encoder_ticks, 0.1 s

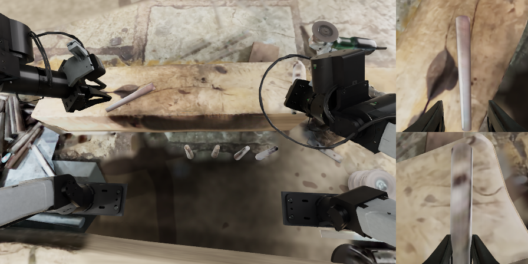R joints 22 73 31 -13 17 32, 295 -241 70, 62 -5 -79, -23 -97 -11, 17. L joints 11 79 46 -43 32 66, 268 269 92, 29 -49 -82, -86 -51 1, 37. Camera 47 2 533, 27 3 -96, 4 -100 -2
2301,2874,2400,1900,2237,2417,17,2170,2952,2567,1554,2416,2798,37

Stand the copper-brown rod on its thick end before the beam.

2211,2813,2460,1774,2167,2448,0,2170,2952,2567,1554,2416,2798,37
